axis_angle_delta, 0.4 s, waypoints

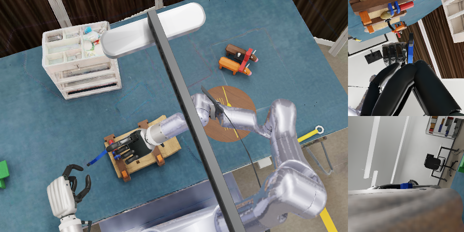R 318 144 205, 17 93 33, 27 28 -92, 9, tips -11 100 105, -30 106 137, -31 74 86, -43 74 67, -58 71 57. L 282 224 180, 45 -87 -21, 86 36 36, 19, tips 19 97 113, 44 110 139, 34 77 77, 47 83 63, 62 81 51. Camera -24 59 1262, 33 -12 -94, -35 -94 0

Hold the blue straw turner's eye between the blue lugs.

right position: -1.0 0.3 -0.5; rotation: 0.03 0.46 -0.89 4.8; gripper: 0.0; thumb: 0.0 0.0 0.1; index: 0.0 0.1 0.0; middle: 0.0 0.0 0.0
left position: 0.0 0.0 0.0; rotation: 0.34 -0.01 -0.94 0.1; gripper: 2.5; thumb: 0.0 0.0 0.0; index: 0.0 -0.1 0.0
